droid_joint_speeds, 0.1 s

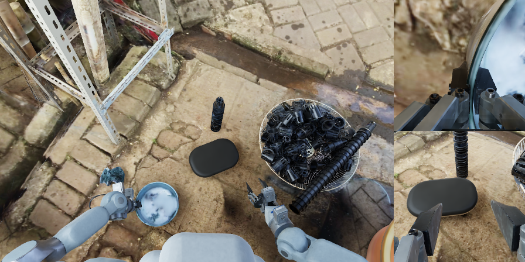R joints -72 14 -20 125 53 9 30, 375 -203 299, 80 31 -51, 37 -93 0, 54. L joints 55 -32 24 -93 -108 28 -36, 291 291 45, 11 -14 -98, 26 -95 17, 4. Camera 68 22 1519, 39 1 -92, 4 -100 1

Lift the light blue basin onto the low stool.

[0.00, 0.00, 0.00, 0.00, 0.00, 0.00, 0.00, 0.46, 0.00, 0.00, 0.00, 0.00, 0.00, 0.00, 0.00, 1.00]
